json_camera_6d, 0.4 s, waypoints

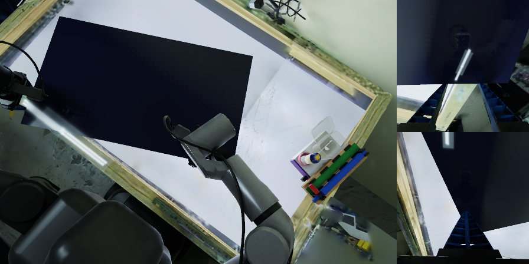R 17 72 870, -4 20 98, 51 -84 19, 0. L -625 -124 928, -4 20 98, -21 96 -21, 70. Camera 927, 4 -20 -98
{"right": {"position": [0.017, 0.072, 0.870], "rotation": [-0.857, -0.511, 0.074, 0.515, -0.836, 0.192], "gripper": 0.000}, "left": {"position": [-0.625, -0.124, 0.928], "rotation": [0.978, 0.210, -0.002, -0.206, 0.957, -0.206], "gripper": 0.070}}

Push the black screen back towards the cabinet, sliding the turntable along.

{"right": {"position": [0.017, 0.072, 0.870], "rotation": [-0.857, -0.510, 0.073, 0.514, -0.836, 0.191], "gripper": 0.000}, "left": {"position": [-0.609, -0.128, 0.930], "rotation": [0.978, 0.207, -0.001, -0.203, 0.958, -0.205], "gripper": 0.070}}
